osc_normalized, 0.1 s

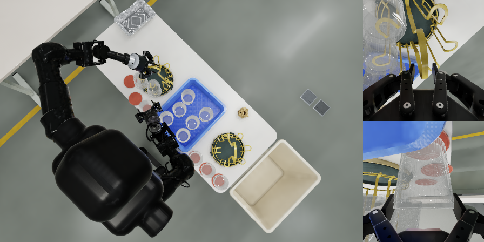R 251 179 85, 19 74 -65, -97 25 0, 86. L 413 261 209, 42 -24 -87, 80 56 23, 36. Camera 211 -150 1388, 9 9 -99, 72 -70 0

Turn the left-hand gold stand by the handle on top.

[0.000, 0.000, 0.000, 0.000, 0.000, 0.000, -0.99, 0.000, 0.000, 0.000, 0.000, 0.000, 0.000, 0.96]
